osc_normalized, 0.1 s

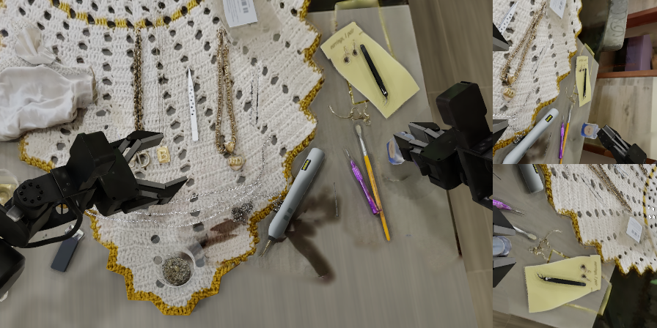R 436 -260 114, 57 31 -76, 49 -87 1, 23. L 427 115 148, 35 -79 -49, -91 -40 0, 69. Camera 207 23 909, 26 -3 -97, -10 -99 0

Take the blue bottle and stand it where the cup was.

[-0.002, -0.009, -0.059, 0.000, 0.000, 0.000, 0.78, 0.000, 0.000, 0.000, 0.000, 0.000, 0.000, -0.30]
